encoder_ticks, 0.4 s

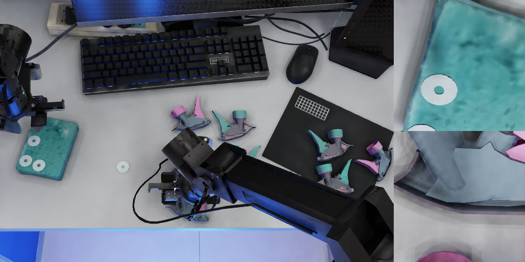R joints 44 100 62 -35 0 40, 261 -54 24, 17 20 -97, 6 -98 -19, 43. L joints -8 112 96 -71 0 -13, 376 253 88, -1 0 -100, 8 -100 0, 32. Camera -8 -12 870, 43 -8 -90, -3 -100 7
2545,3183,2750,1654,2045,2509,43,1959,3324,3137,1241,2049,1905,32

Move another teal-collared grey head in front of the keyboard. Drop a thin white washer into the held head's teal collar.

2551,3127,2837,1512,2047,2517,45,1959,3324,3137,1241,2049,1905,32
